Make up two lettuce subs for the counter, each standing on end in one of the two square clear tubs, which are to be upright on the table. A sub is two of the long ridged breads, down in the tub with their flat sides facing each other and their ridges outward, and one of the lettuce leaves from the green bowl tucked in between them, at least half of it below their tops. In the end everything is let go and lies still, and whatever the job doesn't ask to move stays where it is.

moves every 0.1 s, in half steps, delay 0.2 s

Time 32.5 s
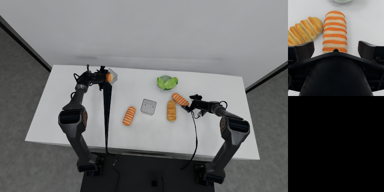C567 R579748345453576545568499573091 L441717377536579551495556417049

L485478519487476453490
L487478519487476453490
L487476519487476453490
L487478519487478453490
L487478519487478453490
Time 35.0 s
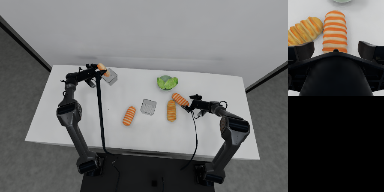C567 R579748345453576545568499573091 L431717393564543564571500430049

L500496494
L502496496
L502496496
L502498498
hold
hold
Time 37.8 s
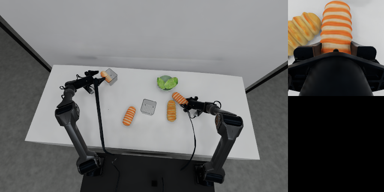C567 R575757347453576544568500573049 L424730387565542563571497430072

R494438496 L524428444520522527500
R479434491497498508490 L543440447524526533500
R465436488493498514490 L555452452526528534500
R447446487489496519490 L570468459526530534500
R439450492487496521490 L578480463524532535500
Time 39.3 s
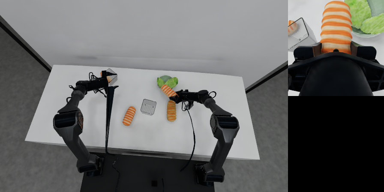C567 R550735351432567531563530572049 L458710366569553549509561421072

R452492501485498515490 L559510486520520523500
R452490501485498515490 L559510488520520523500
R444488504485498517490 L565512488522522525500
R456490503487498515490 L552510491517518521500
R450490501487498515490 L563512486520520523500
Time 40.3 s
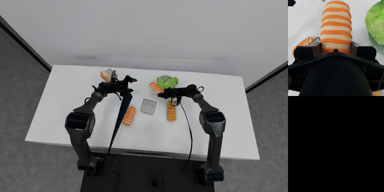C567 R528734355420557519553553566049 L487714360567561543464577447072

R470490500491498511490 L546522501515514517500
R476490498493500509490 L535520508511510511500
R480490497493500509490 L527520514509506509500
R482490499493500509490 L525520516507504508500
R484492499493500509490 L525518514506502506500
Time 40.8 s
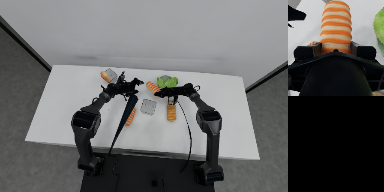C567 R524734356418554517551558564049 L495718360565563541454577455072

R484492497494500506490 L521516511504502506500
R486490497494498506490 L519514511504502504500
R486490497494498506490 L519512511504502504500
R486490497494498506490 L519512511504502504500
R488492495494500504490 L517510509504502504500
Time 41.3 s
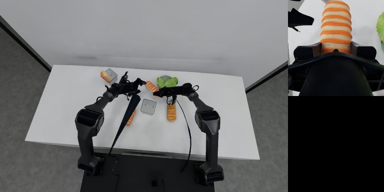C567 R521734356416552516549560563049 L499721361565564541452576457072

R490492495496500504490 L512508507504502504500
R494492494 L509504507
R496492496 L506502506
R496492496 L506502506
R496492496 L504504504
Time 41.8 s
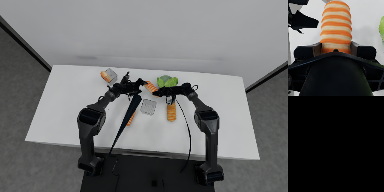C567 R520734356416552515549561562049 L501723362565564541451576458072

R496494496 L504502504
R498496496 L504502504
R498496496 L504502502
R500498496 L502500502
hold
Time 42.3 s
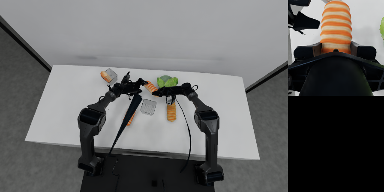C567 R520733356415551515548562562049 L502723362565564542450577459072

hold
hold
R500496502
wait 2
L502502506498502500500
L505504510496504500500
L509508515494506500500
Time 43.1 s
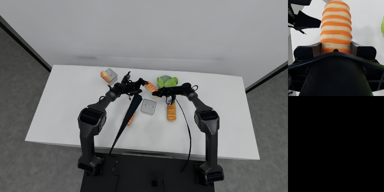C567 R520733356415551514548563561049 L502723363564564542450576460072

L515510517490508501500
L521518517490506501500
L523522513492504501500
L525524508
L524522502
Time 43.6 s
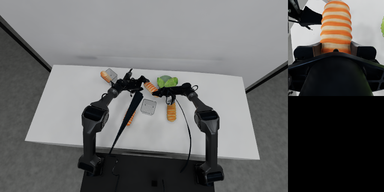C567 R520733356415551514548563561049 L504725368564566538448575459072

L522516501
L518512501
L516510503
L514510503
L514510503
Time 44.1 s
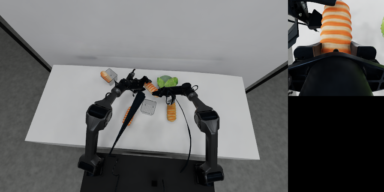C567 R520733356415551514548563561049 L508729369565567537447574458072

L510508501500502498460
L508504499500502498460
L504500500500502498467
L504498500500500498485
L504498500500500498491
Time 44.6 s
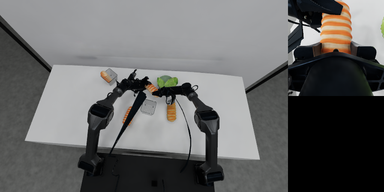C567 R520733356415551515548563561049 L510731370565567536447574458036

L502500500500500500491
R500500498500500500538 L502500498500500500491
R500500498500498500538
R518490495500498500526
R538482494500500500507
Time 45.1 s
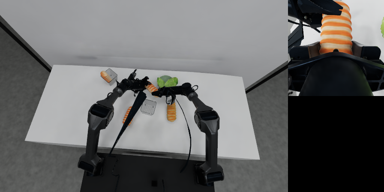C567 R520733356415551515548563561069 L510731370565567536447574458033

R555472490
R573470489
R583474483505496492500 L490496505504498504490
R585478476511490487500 L479496509510494507490
R568492472521482479500 L465492514517490513490
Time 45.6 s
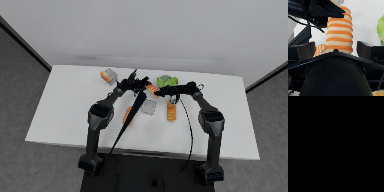C567 R528725355414550515547563562085 L510731370565567536447574459033

R552504469526478474500 L457488517521488515490
R536516468530474472500 L453482519523486517490
R530522470532474470500 L451480521523486519490
R529526476534474470511 L451480521523486519490
R527528478534476468511 L451480521523486519490
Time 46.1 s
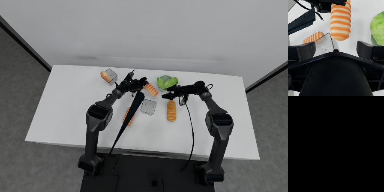C567 R537722349419558511544546577085 L504731372557568547443573463033

R523530478534476468506 L451480521521486519490
R521530479536474468500 L451480519521486521490
R517530479536474470500 L451478519521486521490
R517530479536474470500 L451478519520486523490
R519530481534474468500 L451478519520486523490
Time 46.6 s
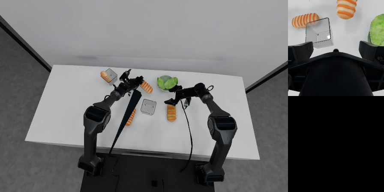C567 R541725344429569513535519592095 L494728376543566561436570469033

R519528481534472468500 L451476521518486523490
R519528481536472468500 L451476519518486523490
R519528481536472468500 L451476519518486523490
R519528481536472468500 L451476519518486525490
R519528483536472466500 L453474521516486525490
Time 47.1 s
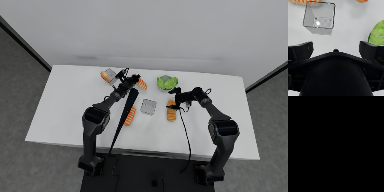C567 R543728339440578517517492598095 L485725380526564572429563470033

R519526483536472466500 L453472521514484525490
R519526483536472466500 L451470521514484525490
R521524485534472466500 L452466525514484525490
R521524485534470466500 L454464527514484527490
R521522485534470466500 L454464527514484527490
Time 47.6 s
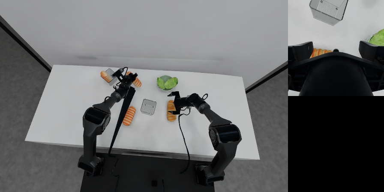C567 R545732334451584524494470595095 L476723384508560579421553468033

R521522485534470466500 L456470525512484527490
R519520485534470464500 L456476525508484528490
R519520485534470464500 L456476525508484528490
R517516487534470464500 L456476525508484528490
R519516487532472464500 L454474525508484528490
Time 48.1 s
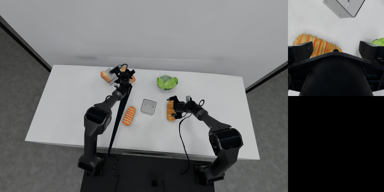C567 R547735330463587533468455583095 L468717389489554584416540463033

R519514487532472462500 L456474525506482528490
R519512487532472462500 L456474525506482528490
R519512489529472460500 L455474523504482526490
R519510489529474460500 L455474523504482526490
R519508489527474458500 L455474521504482528490
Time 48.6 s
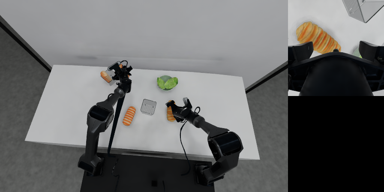C567 R548737326474586543441450564095 L459713394470547583414526455033

R519506489527472458500 L453474521504482528490
R519506491527470456500 L453476521504480528490
R517504491525472454500 L451476521504480526490
R518504493525472454500 L449476521502480526490
R518504493523474452500 L447478521502478526490
